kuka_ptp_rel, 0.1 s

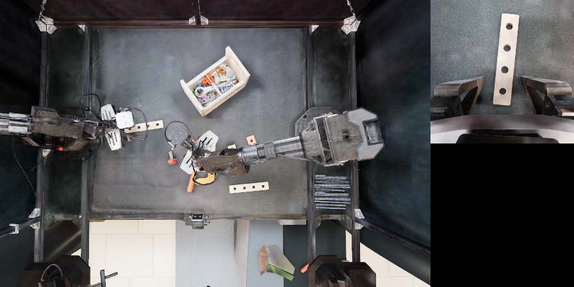R joints 13 22 7 -21 49 64, -50 13 46, 22 28 -93, -78 63 1, 48. L joints 0 -22 73 23 17 -36, 26 252 14, 11 -40 -91, -97 -25 -1, 58. Camera -65 -60 817, 4 0 -100, 0 -100 0

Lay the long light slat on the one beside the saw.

R: PTP_REL {A1 0.00, A2 -0.01, A3 0.14, A4 -0.08, A5 -0.16, A6 0.13}
R: GRIP(49.3)
L: PTP_REL {A1 -0.01, A2 -0.04, A3 0.13, A4 0.12, A5 -0.08, A6 -0.15}
L: GRIP(57.8)
